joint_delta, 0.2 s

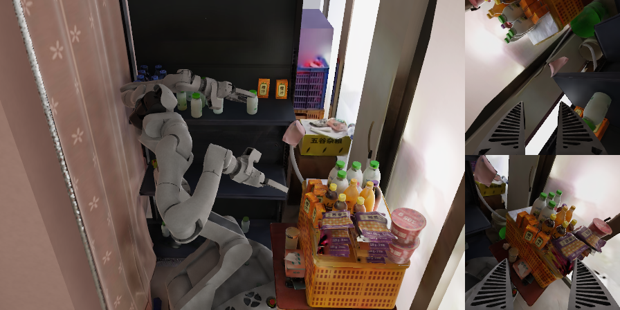R joints -139 -61 65 -168 115 -63 -54, 357 -248 621, 75 6 -66, 35 -88 32, 119. L joints 126 61 -53 -167 47 5 -68, 457 244 774, 92 -6 -39, -22 74 -64, 67. Camera -281 -1383 1661, 31 77 -56, 93 -37 0

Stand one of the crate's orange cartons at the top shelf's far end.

L499525592504469720573492
